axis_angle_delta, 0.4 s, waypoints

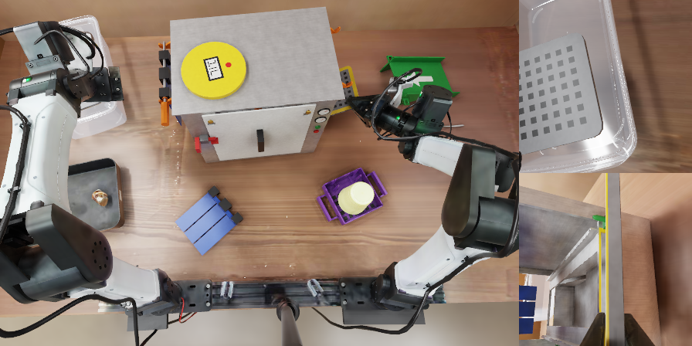R 457 -207 108, 64 70 -31, 3 -43 -90, 7. L 459 398 213, 59 27 -76, 15 -96 -23, 92. Camera 64 30 783, 30 0 -96, -2 -100 -1

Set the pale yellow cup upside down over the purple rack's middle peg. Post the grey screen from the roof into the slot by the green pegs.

right position: 0.0 0.0 0.0; gripper: 0.0
left position: 3.2 3.6 -2.2; rotation: 0.59 -0.52 0.62 4.8; gripper: 9.2
